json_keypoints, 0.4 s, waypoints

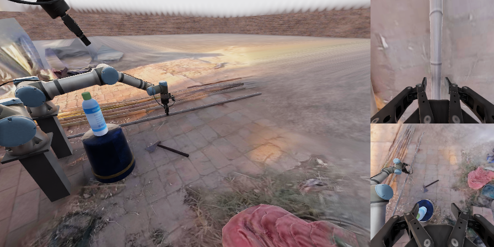R 368 -250 790, 48 2 -88, 4 -100 -1, 88. L 888 221 116, 7 -1 -100, -19 -98 0, 52. Camera 353 -1073 848, 43 74 -52, 86 -50 0
{"right": {"points": [311.0, -252.2, 895.5, 366.4, -195.8, 790.4, 370.3, -303.3, 789.8]}, "left": {"points": [879.8, 222.0, 236.1, 881.0, 185.1, 116.3, 894.7, 256.3, 116.5]}}

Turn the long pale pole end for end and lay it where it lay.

{"left": {"points": [879.5, 222.1, 213.7, 880.6, 185.0, 93.9, 894.4, 256.6, 94.1]}}
